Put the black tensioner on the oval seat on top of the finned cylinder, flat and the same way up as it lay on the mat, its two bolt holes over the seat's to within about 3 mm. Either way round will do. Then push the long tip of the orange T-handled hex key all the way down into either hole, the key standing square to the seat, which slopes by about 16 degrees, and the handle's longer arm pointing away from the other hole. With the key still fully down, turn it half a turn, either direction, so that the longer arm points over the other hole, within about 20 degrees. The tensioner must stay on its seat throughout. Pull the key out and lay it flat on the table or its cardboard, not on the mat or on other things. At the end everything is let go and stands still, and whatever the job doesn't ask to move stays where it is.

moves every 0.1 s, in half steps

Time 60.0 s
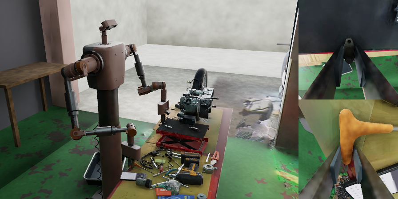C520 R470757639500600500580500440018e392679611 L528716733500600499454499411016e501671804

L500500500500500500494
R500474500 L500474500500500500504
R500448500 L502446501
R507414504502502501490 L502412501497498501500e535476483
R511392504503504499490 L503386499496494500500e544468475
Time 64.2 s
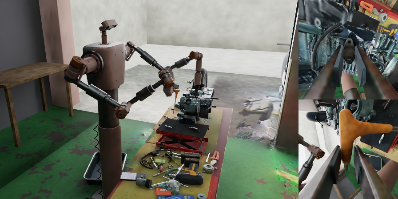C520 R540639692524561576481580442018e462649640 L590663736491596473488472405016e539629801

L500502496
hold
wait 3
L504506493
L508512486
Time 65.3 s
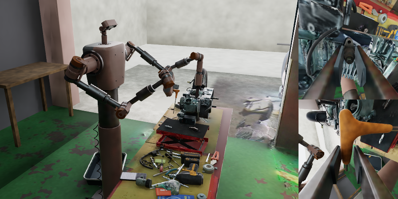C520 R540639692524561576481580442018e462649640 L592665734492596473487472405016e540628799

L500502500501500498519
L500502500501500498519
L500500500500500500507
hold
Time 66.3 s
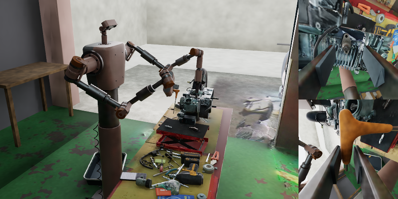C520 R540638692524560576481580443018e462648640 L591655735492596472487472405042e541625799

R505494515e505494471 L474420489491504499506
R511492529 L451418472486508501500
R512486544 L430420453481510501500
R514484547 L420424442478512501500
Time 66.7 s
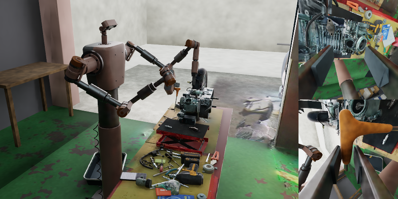C520 R542636698524561576481579442018e463646638 L581638729490592463483462409046e541623796

R514484547e515480495 L416424438478512501506
R512484546e516478488 L416426438477512503506
R509490533 L417428440478512501505
R507492525 L420432442478512501500e495496481
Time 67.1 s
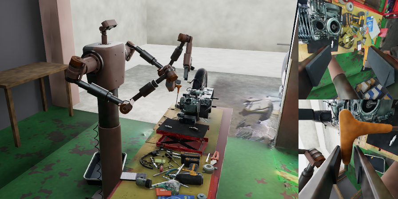C520 R545634705524561576482579442018e466643638 L564623717485585450477448418054e538624788

R504494514 L435458449483510502500e499498497
R501498505e503494479 L452484456488508500500
Re503496471 L474506469
L489520480
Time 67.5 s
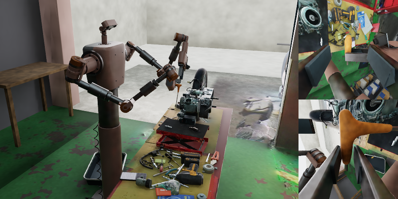C520 R545633707524561576482579442018e467642637 L556621709482582445474442423054e537625787

L494514490e507502520
L498506499e512496523
L502502504
hold
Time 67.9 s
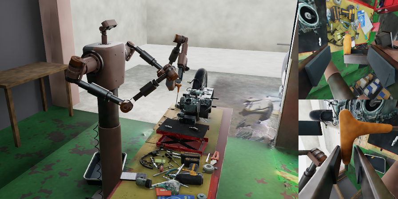C520 R545633707524561576482580442018e467642636 L554623708482581445473442423054e537626789

hold
hold
hold
L498524487501498498492
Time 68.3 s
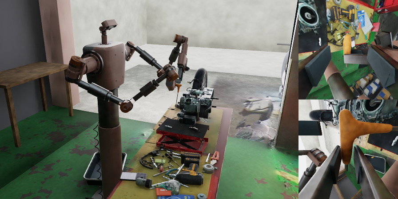C520 R545633707524561576482580442018e467642636 L554623708482581445473442423054e537626789

L495548476502498497492
L493552475503500499490
L492544477502500501492e502512520
Re501496482 L494534478500500500492e508504526
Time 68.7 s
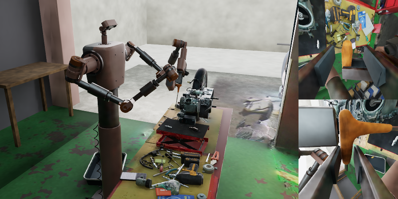C520 R545633707524561576482580442018e467642636 L554630702484582445473443422042e536629790

Re503494479 L495530485501500498494
L498518492500500500469
L499506497500500500470
L500502500500500500488
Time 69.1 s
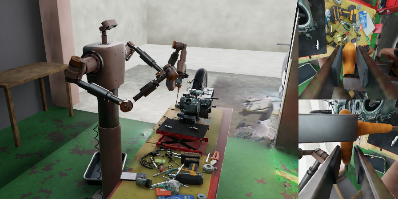C520 R545634707524561576481579442018e467642634 L553634701484582446473443422019e536630792

L500500500500500500489
L500500500500500500489
hold
R500498500500500500524
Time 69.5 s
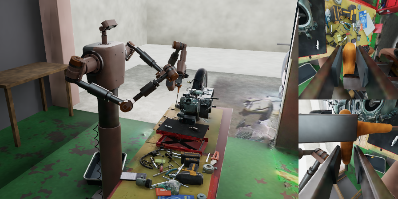C520 R545634707524561576481580442024e467642633 L553634701484582446473443422019e536630792

R500498500500500500524
R499500502500500500511
hold
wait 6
R493484480499504497506 L511494520502498501490
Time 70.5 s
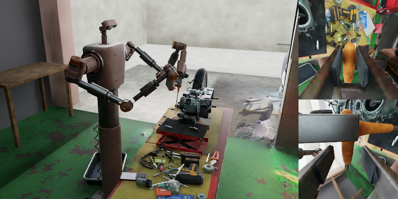C520 R545633706525561576481580442043e467642633 L553634701484582446473443422019e537630792

R489470459497510494506 L522488542504498500490
R489468459498510492500 L544458567509494501490
R493476468499506495500 L561432579513490501490
R496488484 L578428593519486499490e542414536
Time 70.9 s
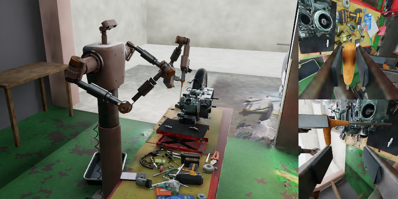C520 R543627700531560573481580442047e466642629 L563626715486586452477450417019e542622797

R499496495 L585438604521484500490
L592460613522482499490
L593480616523482500490
Re500498488 L582498602521484500490e514462529
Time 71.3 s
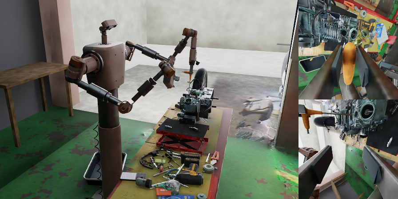C520 R543628699531561573481580443047e466642629 L581620737491593464488463408019e548608806

Re501498487 L572506588516486500490e508474518
L554510566513488501490
L542508552512490500490
L523510520507494500490
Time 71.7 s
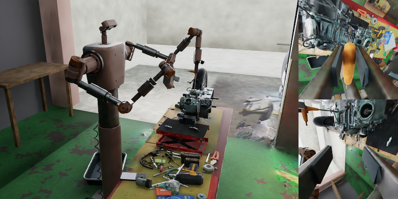C520 R543628699531561573480579442047e466642627 L591622749493596472495472404019e549604809

L509514496
L501516487e493514475
L495514481e494516471
L495508485
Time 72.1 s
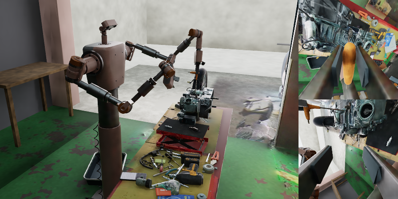C520 R543628699531561573480579442047e466642627 L592624747494596473495473404019e548605806

L499502495
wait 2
L500502500
L498504499
L498504496
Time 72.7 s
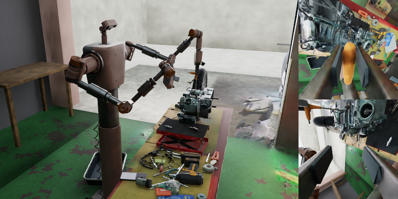C520 R543628699531561573480579442047e466642627 L592624747494596473495473404019e548606806

L498504496
L498504496
L498504496e496510484
L498504496e494512483
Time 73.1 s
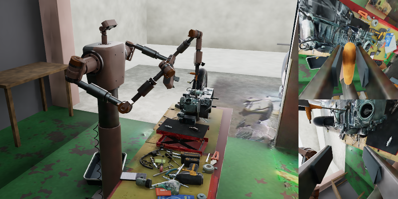C520 R543628699531561573480579442047e466642627 L591625746494596473496473404019e547607804

L496504495
L498504496
L499504497
L499504497
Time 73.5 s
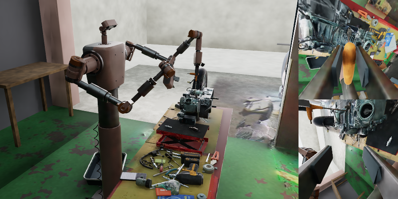C520 R543628699531561573480579442047e466642627 L591625746494596473495473404019e547608803

L498504499
L499504497
L498504496e495508485
L498504496e496510484
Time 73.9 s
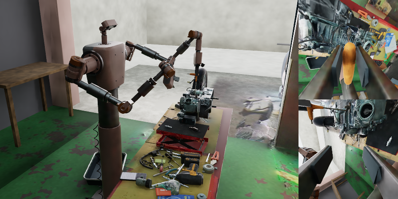C520 R543628699531561573480579442047e466642627 L591626745494596473496473404019e547609802

L498502496
hold
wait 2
L497506501
L497512501
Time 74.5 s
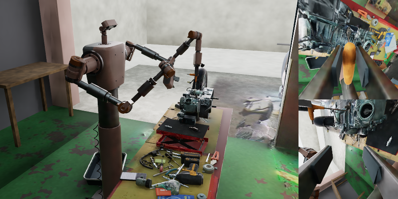C520 R543628699531561573480579442047e466642627 L590627745494596473495473404019e546610801

L497508501
hold
hold
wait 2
L499508497
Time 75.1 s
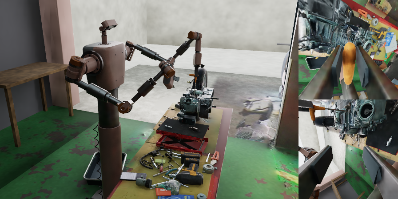C520 R543628699531561573480579442047e466642627 L590628745494596473495473404019e546611801

L500514493
L500518493
L499518495
L499512495
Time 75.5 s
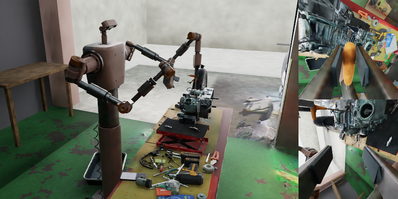C520 R543628699531561573480579442047e466642627 L590629744495596473495473404019e546612801

L498510496
L498510496
L498508496
L497508498
L497508498
L498508496
L498508496
L498500499
L499492502
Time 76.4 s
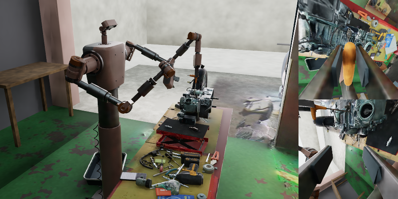C520 R543628699531561573480579442047e466642627 L591629744495596473495473404019e546612801

L499488506
L499484509
L500480512
L501480514
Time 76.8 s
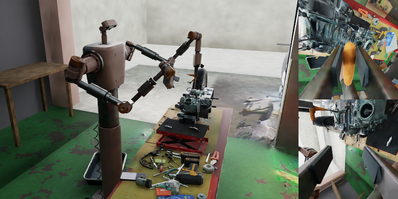C520 R543628699531561573480579442047e466642627 L590627745493596473495473404019e546611801

L502488508
L501496503
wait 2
L503500499
hold
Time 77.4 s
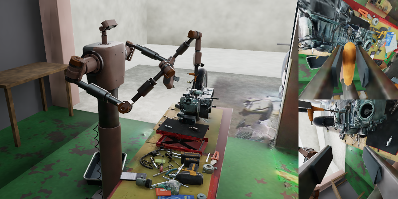C520 R543628699531561573480579442047e466642627 L590626746493596473495473404019e546610801

L504500498
L505502496
L505502496
L504500498
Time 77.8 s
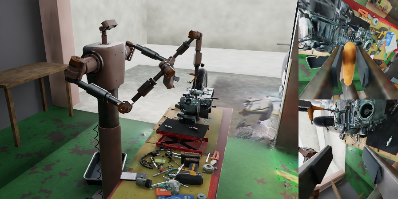C520 R543628699531561573480579442047e466642627 L590627746493596473495473404019e546610801

L504500498
L505500499
L505502499
L505502496e496500486
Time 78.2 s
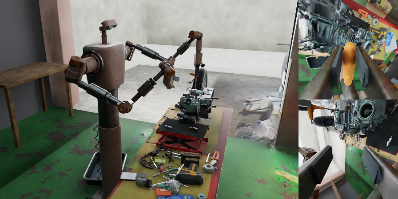C520 R543628699531561573480579442047e466642627 L592627746493596473495473404019e546609801

L504500498e496502486
hold
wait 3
L498504496
L493508492
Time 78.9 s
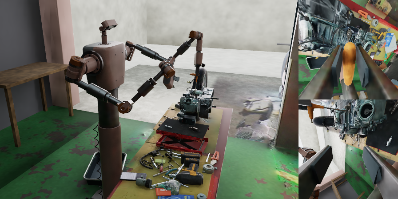C520 R543628699531561573480579442047e466642627 L592627745494596473495473404019e546609800

L494506494
L498504499
hold
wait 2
L498504499
